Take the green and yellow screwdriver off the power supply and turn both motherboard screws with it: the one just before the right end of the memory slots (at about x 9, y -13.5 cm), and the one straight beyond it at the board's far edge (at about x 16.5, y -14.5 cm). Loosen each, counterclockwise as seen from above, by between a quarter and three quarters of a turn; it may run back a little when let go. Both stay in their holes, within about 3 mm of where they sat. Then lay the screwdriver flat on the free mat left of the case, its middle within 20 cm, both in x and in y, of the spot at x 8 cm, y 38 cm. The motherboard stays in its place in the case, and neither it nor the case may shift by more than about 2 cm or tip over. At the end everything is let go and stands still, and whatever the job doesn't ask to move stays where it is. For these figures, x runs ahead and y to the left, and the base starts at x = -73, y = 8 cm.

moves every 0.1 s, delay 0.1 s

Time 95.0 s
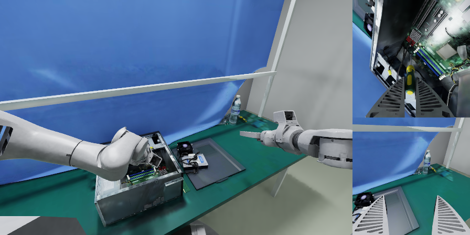C527 R593591387497547588600503501119e595593250 L458624383486573567455555430025e405526308 E500527

hold
L500500501
hold
hold
hold
hold
hold
hold
hold
L501500500
hold
L501500501
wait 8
L501500500
hold
L501500501
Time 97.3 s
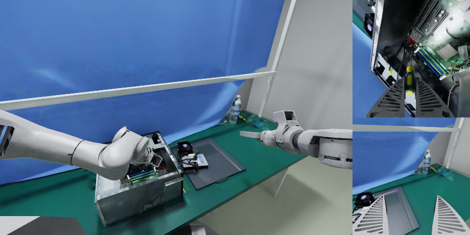C527 R593591387497547588600503501119e595593250 L458624384486573567455555430025e405526308 E500527

L500500501
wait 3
L501499501
L501499502499500501490
L502498503498500501490
L502497504498500501490
L502497503498500502490
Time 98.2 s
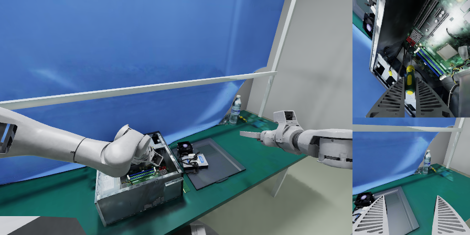C527 R593591387497547588600503501119e595593250 L459624385486575565455553429025e406525309 E500527

L502497503498500502490
L502497504498500501490
L502497504498500501490
L502497503498500502490e508489506
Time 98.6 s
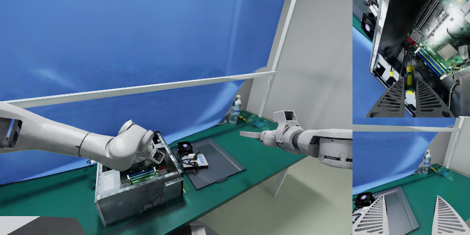C527 R593591387497547588600503501119e595593250 L459623386484576563454550427025e408523310 E500527

L502497503498500502490e509488507
L502497504498500501490
L502497504498500501490
L501498503
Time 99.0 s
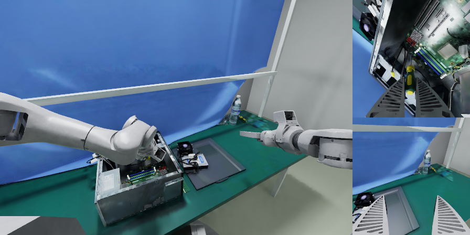C527 R593591387497547588600503501119e595593250 L460623387483578560453547425025e410520312 E500527

L501498501e504494503
Le503495502
L501498501
hold
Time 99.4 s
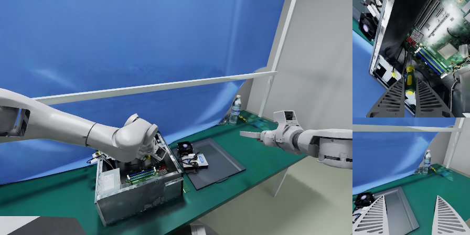C527 R593591387497547588600503501119e595593250 L460622387482578560453547425025e411519313 E500527

hold
hold
L500500500
hold
hold
Le504494503
Le504494503
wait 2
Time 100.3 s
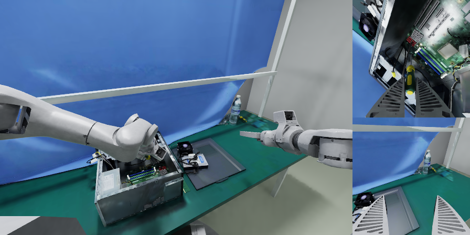C527 R593591387497547588600503501119e595593250 L460622387482578560453547425025e412518313 E500527

hold
hold
hold
hold
hold
